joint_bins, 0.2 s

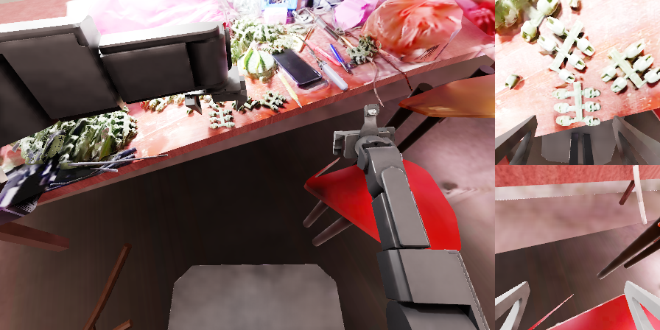R joints -6 9 -1 -87 1 0 35, 608 -289 -80, 84 -12 -53, -4 -98 17, 99. L joints 71 -21 -86 92 84 77 -71, 592 93 44, 12 2 -99, 11 -99 0, 81. Torso joints 120. Base. Camera 217 27 428, 49 0 -87, -1 -100 0

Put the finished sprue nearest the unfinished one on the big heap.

128 128 128 128 128 128 128 253 120 128 128 125 128 126 132 209 128 128 128 128
